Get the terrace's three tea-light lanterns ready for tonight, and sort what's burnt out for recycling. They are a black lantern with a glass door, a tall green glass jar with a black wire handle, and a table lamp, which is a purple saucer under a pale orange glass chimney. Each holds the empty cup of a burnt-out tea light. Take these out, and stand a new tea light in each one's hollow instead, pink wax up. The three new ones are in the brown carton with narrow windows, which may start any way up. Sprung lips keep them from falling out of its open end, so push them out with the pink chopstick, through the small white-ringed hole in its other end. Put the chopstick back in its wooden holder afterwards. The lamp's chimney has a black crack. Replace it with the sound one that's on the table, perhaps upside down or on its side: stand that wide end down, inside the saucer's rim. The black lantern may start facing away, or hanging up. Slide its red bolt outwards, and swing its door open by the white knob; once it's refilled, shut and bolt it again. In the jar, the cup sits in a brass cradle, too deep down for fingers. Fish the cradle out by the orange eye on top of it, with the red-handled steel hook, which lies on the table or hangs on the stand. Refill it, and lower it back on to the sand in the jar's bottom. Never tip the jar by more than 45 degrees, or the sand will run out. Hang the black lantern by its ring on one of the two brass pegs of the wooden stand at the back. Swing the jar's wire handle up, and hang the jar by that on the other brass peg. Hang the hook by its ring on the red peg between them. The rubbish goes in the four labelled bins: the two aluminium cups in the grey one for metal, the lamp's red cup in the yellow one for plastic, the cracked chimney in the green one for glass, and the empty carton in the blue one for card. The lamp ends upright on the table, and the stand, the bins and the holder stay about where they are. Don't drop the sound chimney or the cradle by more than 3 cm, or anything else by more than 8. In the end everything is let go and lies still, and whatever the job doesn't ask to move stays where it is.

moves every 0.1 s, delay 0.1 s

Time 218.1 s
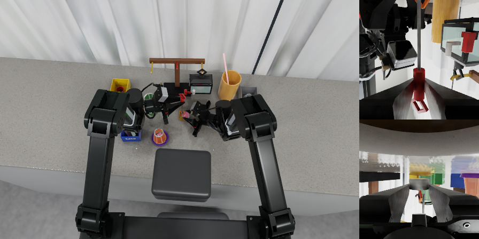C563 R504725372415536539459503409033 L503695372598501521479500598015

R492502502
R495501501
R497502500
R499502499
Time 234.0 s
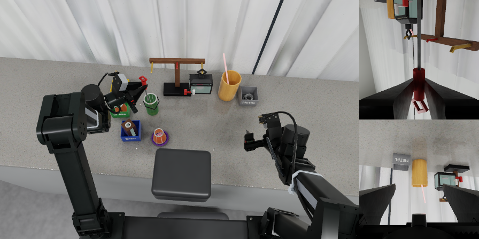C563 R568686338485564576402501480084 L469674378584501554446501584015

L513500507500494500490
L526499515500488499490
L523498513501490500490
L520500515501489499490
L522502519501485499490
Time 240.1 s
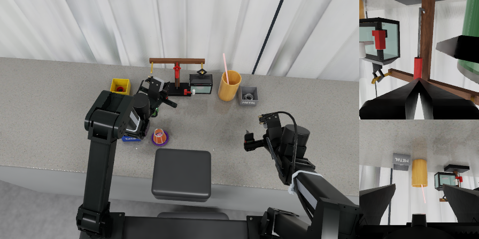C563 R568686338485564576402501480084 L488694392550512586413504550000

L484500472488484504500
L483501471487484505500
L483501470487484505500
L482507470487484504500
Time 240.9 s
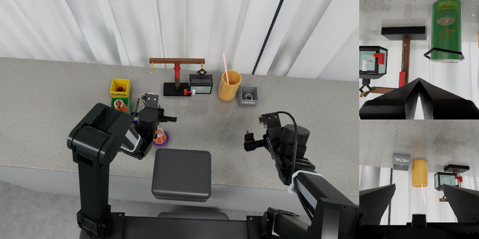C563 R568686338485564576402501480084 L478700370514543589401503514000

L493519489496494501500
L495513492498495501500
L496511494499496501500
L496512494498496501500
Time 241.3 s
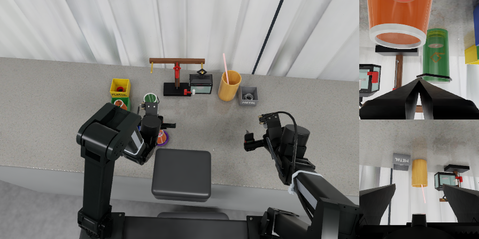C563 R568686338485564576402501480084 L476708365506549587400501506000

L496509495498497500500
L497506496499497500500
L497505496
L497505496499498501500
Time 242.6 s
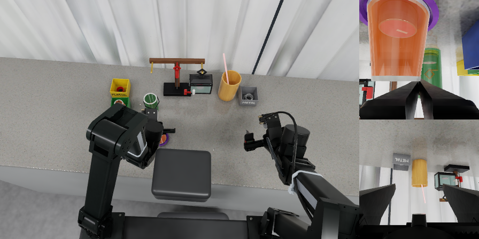C563 R568686338485564576402501480084 L474715362501553585400500501000

L500498500
hold
L499499509
L498499519
L497499523
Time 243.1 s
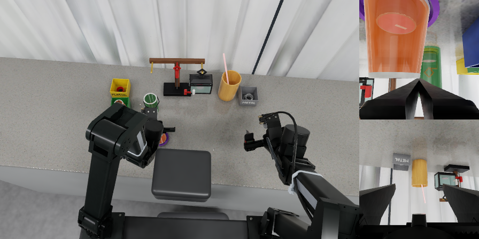C563 R568686338485564576402501480084 L473714364500552585400500500000

L498502520
L501494511
L502487502
L502480501
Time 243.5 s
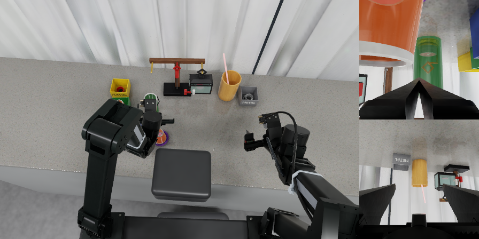C563 R568686338485564576402501480084 L473711371500552585400500500000

L501479503
L499481507
L497482510
L495485514
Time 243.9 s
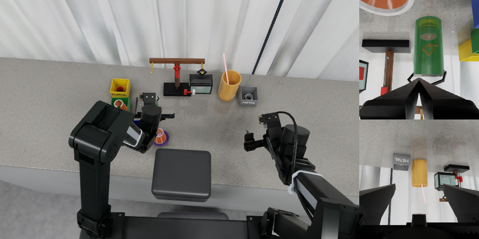C563 R568686338485564576402501480084 L473703373500552585400500500000

L495487516
L495491519
L495494521
L497498513
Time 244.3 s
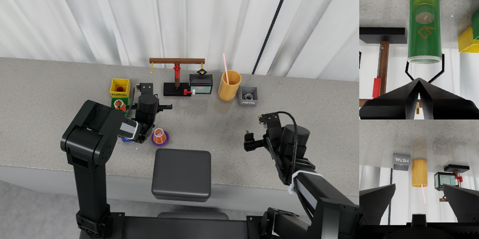C563 R568686338485564576402501480084 L470698380500552585400500499000

L500502504
L504501491
L506498483
L504493478
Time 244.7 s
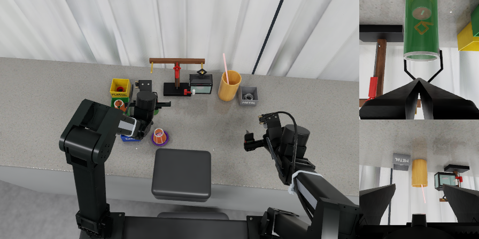C563 R568686338485564576402501480084 L470697380500553585400500500000

L502490477500501500500
L496499486501508500540
L491509494501514500540
L490515499502518500540
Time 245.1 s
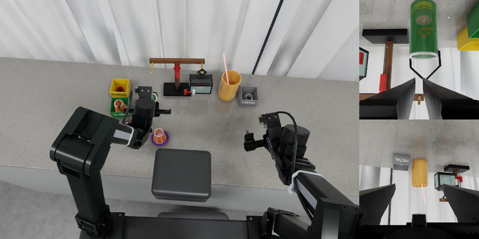C563 R568686338485564576402501480084 L470696372505553585400500506020

L493515500502520500540
L499509500502515500540
L499507500502513501525
L499508500502512501508
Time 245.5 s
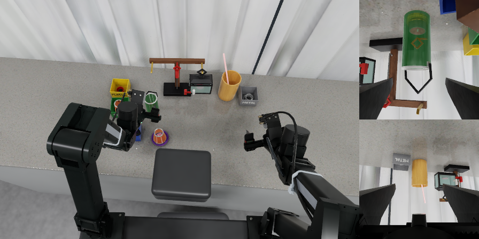C563 R568686338485564576402501480084 L466701372520552583403501524079

L496510499501512500500
L498507499501510500500
L500505499501509500500
L500505499501509500500
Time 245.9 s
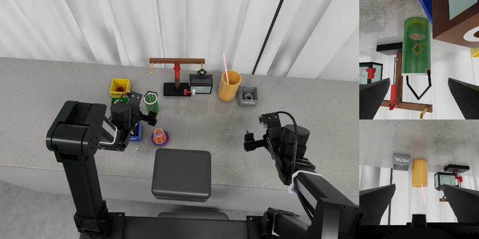C563 R568686338485564576402501480084 L464704372530551581406500535083

L499506500501509500500
L498507500501509500500
L500505499501507500500
L501502499501505500500
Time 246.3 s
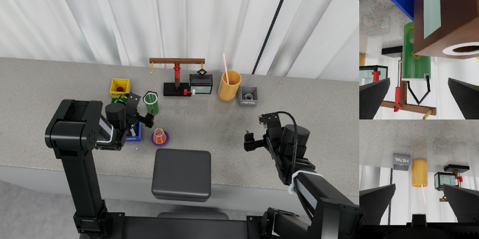C563 R568686338485564576402501480084 L463706372537550578410500543083

L502500500501503500500
hold
L502501500
L502501500
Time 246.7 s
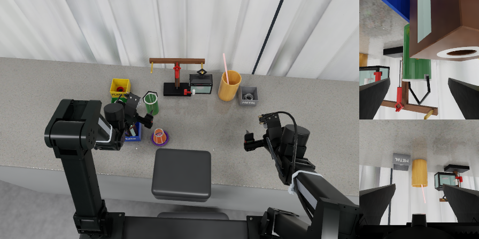C563 R568686338485564576402501480084 L463706372539550578411500545083

hold
hold
hold
hold
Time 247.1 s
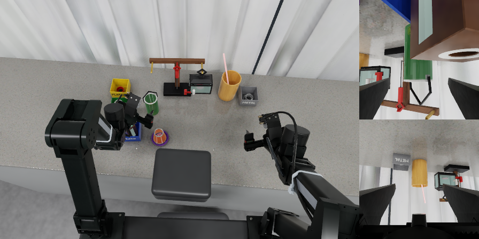C563 R568686338485564576402501480084 L463706371540550577411500546083

L506506509500498500500
L512512518500496500500
L513514520499496500500
L510512519
L507512519
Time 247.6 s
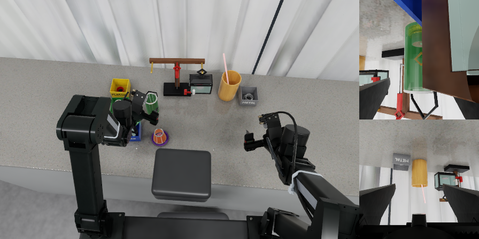C563 R568686338485564576402501480084 L467710378538549578410499544083

L507514517
L505510509
L502505502
L499503500499499500461
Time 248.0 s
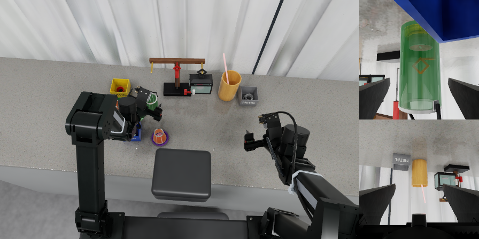C563 R568686338485564576402501480084 L470713383538549578410499544083

L499503500499499500461
L500502500499499500475
L500501500500499500490
L500501499500500500490
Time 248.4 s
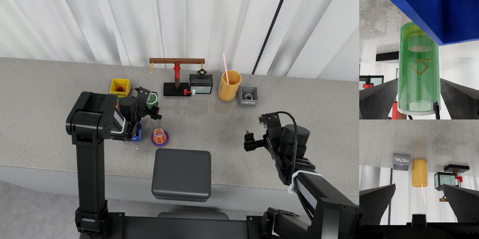C563 R568686338485564576402501480084 L470714383537550579410500543055

L500501499500500500490
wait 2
L500492499
L500484499
L501477504500506500490
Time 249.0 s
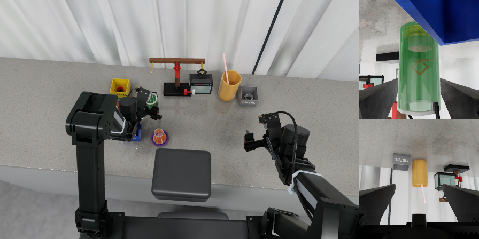C563 R568686338485564576402501480084 L469714382536551578409500542055

L503470511502513500490
L505468515504518499490
L507470514504520500490
L509473512503522500490
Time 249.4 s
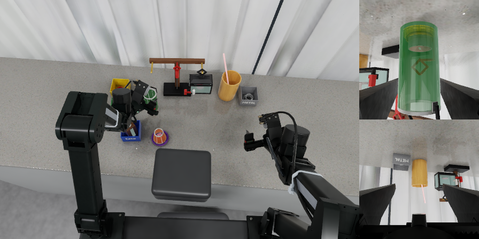C563 R568686338485564576402501480084 L469707385547553571416501554055

L509473511503522499490
L508474510504521499490
L508476508503520499490
L507484504503513499490
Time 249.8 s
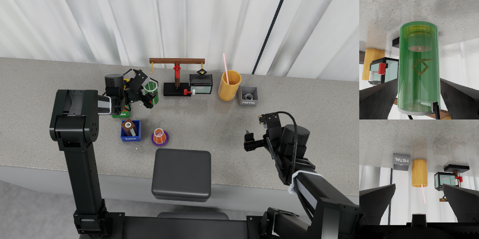C563 R568686338485564576402501480084 L471700390562552558431501573055

L505491500502507499490
L504493500502504499490
L504491502503503498490
L504489503504503498490
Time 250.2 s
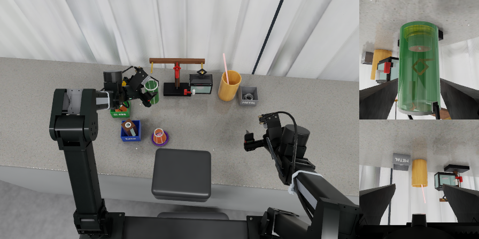C563 R568686338485564576402501480084 L472699390566553553436501577055

L504489503504503498490
L502491503503502499490
L501494502
L500496501
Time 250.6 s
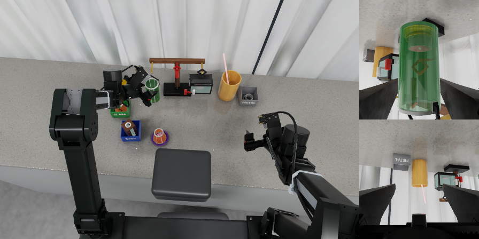C563 R568686338485564576402501480084 L472698390567551553438500578055

L500497501
L500497501
L500498500
hold
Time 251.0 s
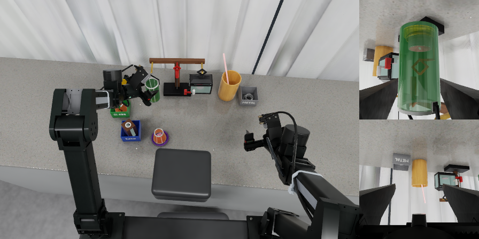C563 R568686338485564576402501480084 L473697390568551553438500579055

hold
hold
hold
L500500507
L500500515
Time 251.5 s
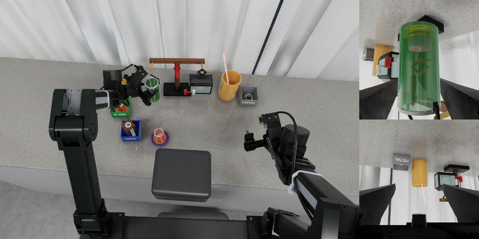C563 R568686338485564576402501480084 L473697391568550554438500579055

L500502520
L501506517
L501507515497500500490
L501505513
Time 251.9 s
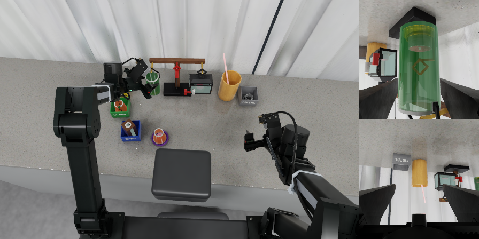C563 R568686338485564576402501480084 L473696398568550554438498579055

L501505510
L501506505
L501506501
L501505499
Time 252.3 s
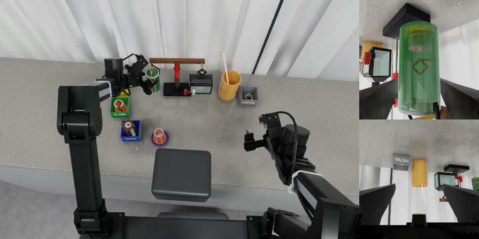C563 R568686338485564576402501480084 L473696402568550554438499579055

L501508499
L501510499
L501511499
L500511499
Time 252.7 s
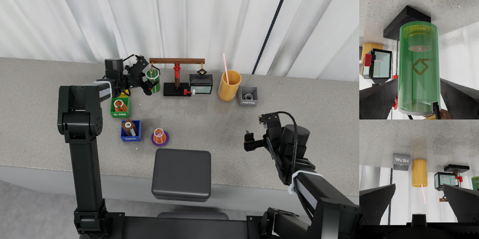C563 R568686338485564576402501480084 L473697402568550554438499579055

L500512498
L500512498
L500509498
L500506499
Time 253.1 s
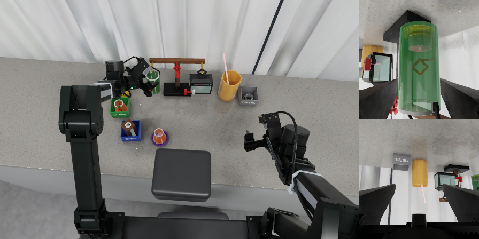C563 R568686338485564576402501480084 L473699402568550554438500579055

L500505499
L500505499
L500505499
L500505499
L500504499
L500503499
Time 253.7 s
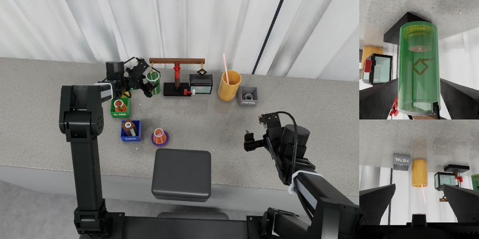C563 R568686338485564576402501480084 L473700402568550553438500579055

hold
hold
hold
L500501500500500500524
L500500500500500500524
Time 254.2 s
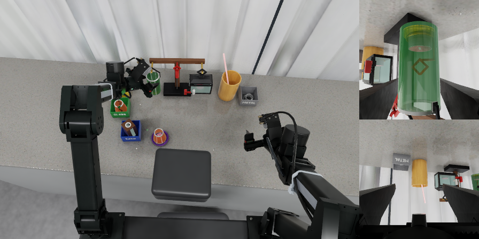C563 R568686338485564576402501480084 L473700401568550553438500579058

L490494492499500501517
L480489485
L473484481
L474484480499499501500
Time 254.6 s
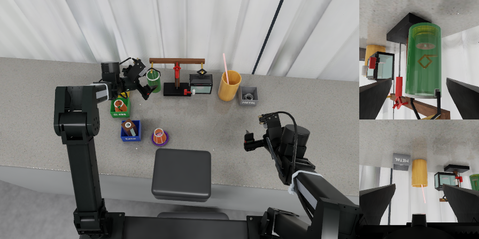C563 R568686338485564576402501480084 L468697398568550553439500579078

L479490473498495501500
L481493468497492501500
L484495474497491502500
L483496475497489503500
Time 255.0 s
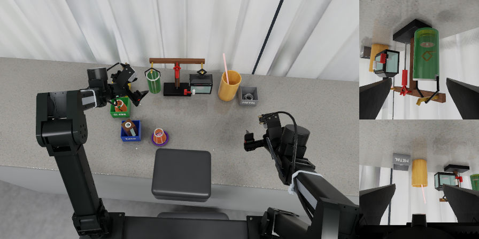C563 R568686338485564576402501480084 L461692388565551556434501576078

L482497471497487503500
L480497468497486503500
L485498481498489502500
L486498481498489502506
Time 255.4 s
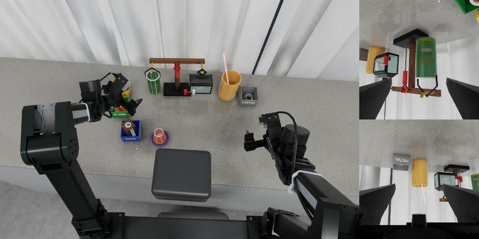C563 R568686338485564576402501480084 L455690376556555563425501566078

L484498473497488502506
L480496468496486503500
L485498480497490503500
L486499479497490502500
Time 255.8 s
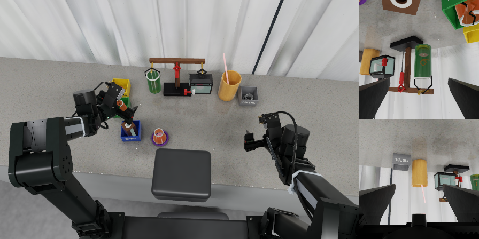C563 R568686338485564576402501480084 L450689366546557568417501556083

L484499471496488502500
L482497470497487503500
L486499478497490502500
L488501481497491502500
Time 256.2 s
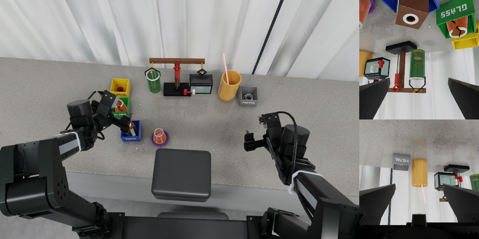C563 R568686338485564576402501480084 L445687357537560571411500545083

L489501482497492502500
L489500484497492501500
L491501487497493501500
L492501489498494501500
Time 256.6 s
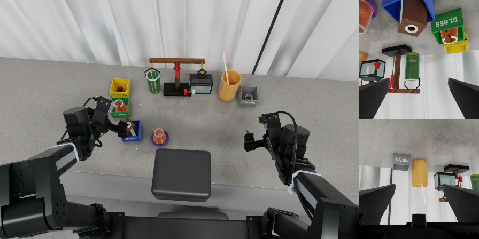C563 R568686338485564576402501480084 L442687351530562573408500538083

L493502490498495501500
L493501491498496501500
L494501491498496501500
L494501491498496501500
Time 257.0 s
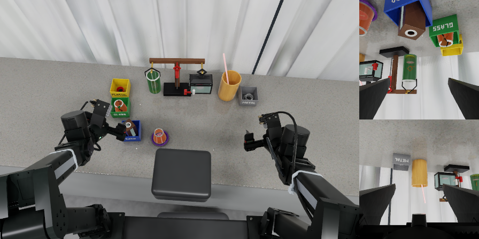C563 R568686338485564576402501480084 L441686348527562573406500535083

L495502492498496501500
L496502495498497501500
L496502497498497501500
L497501498
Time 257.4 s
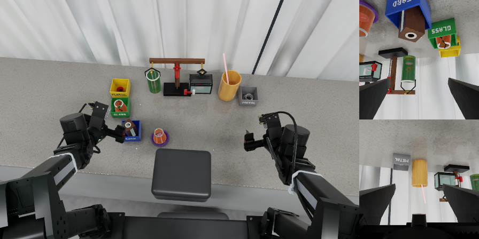C563 R568686338485564576402501480084 L440686346526563573406500533083

L497501499
L497501499
L497501499
L498501499
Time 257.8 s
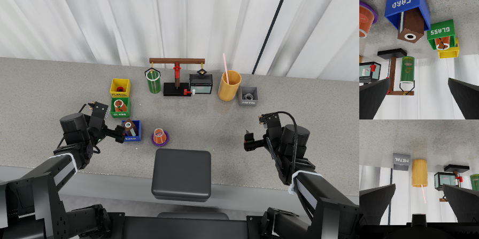C563 R568686338485564576402501480084 L440687346524564573405500532083

hold
hold
hold
hold
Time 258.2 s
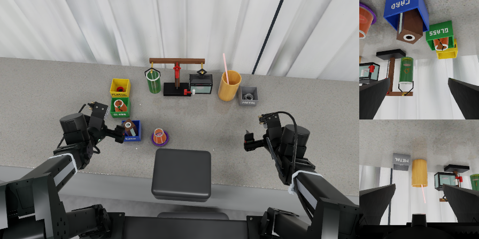C563 R568686338485564576402501480084 L439687346523564573405500531083

hold
hold
hold
hold
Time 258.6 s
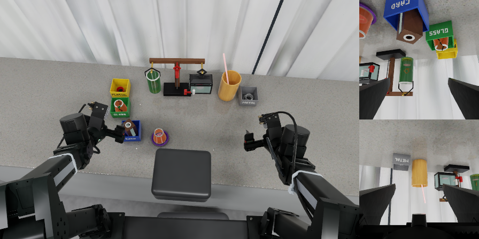C563 R568686338485564576402501480084 L439687346523564573405500531083

hold
hold
hold
hold
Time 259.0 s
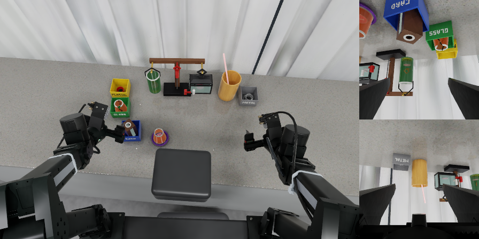C563 R568686338485564576402501480084 L439687346523564573405500531083

hold
hold
hold
hold
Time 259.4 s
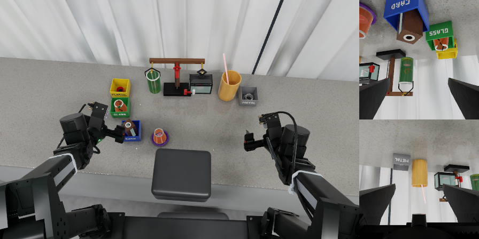C563 R568686338485564576402501480084 L439687345523564573405500531083

done
